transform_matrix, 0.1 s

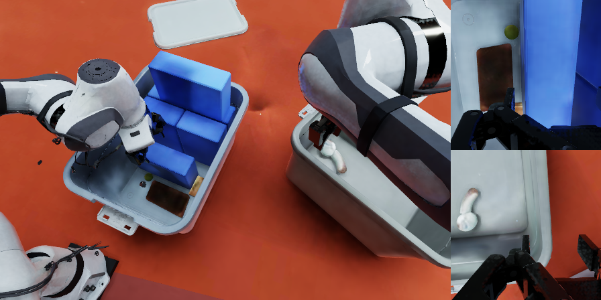R 478 -173 371, -10 -15 -98, -85 53 0, 56. L 391 280 201, 7 1 -100, 99 -9 7, 87. Camera 135 -38 855, 44 15 -89, 32 -95 0
right matrix: -0.521 -0.848 -0.096 0.478 -0.835 0.530 -0.148 -0.173 0.176 0.004 -0.984 0.371; gripper: 0.056
left matrix: 0.086 0.994 0.071 0.391 0.996 -0.086 0.005 0.280 0.011 0.070 -0.997 0.201; gripper: 0.087

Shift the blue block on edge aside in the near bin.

right matrix: -0.520 -0.849 -0.097 0.478 -0.836 0.529 -0.148 -0.173 0.177 0.004 -0.984 0.371
left matrix: 0.086 0.993 0.078 0.394 0.996 -0.086 -0.001 0.281 0.005 0.078 -0.997 0.171; gripper: 0.088
